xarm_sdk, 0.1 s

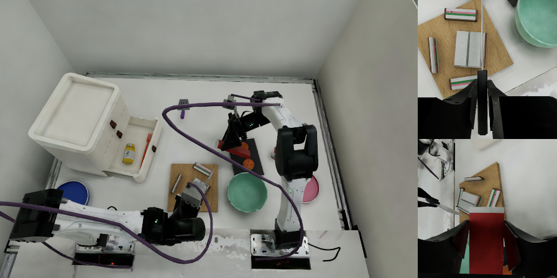R 336 -104 138, -24 88 -41, 78 -8 -62, 50. L 105 -3 117, 71 -37 -60, -43 -90 4, 14. Camera -89 -42 963, 47 0 -88, 3 -100 2
right.set_servo_cartesian([336.3, -103.5, 137.7, -123.2, -41.7, 38.8])
right.set_gripper_position(469)
left.set_servo_cartesian([105.2, -3.1, 117.3, 176.4, -52.8, -23.0])
left.set_gripper_position(130)

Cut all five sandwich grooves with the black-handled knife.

right.set_servo_cartesian([336.1, -103.5, 137.7, -123.2, -41.5, 38.7])
right.set_gripper_position(331)
left.set_servo_cartesian([104.6, -0.2, 109.9, 177.4, -49.7, -29.2])
left.set_gripper_position(0)
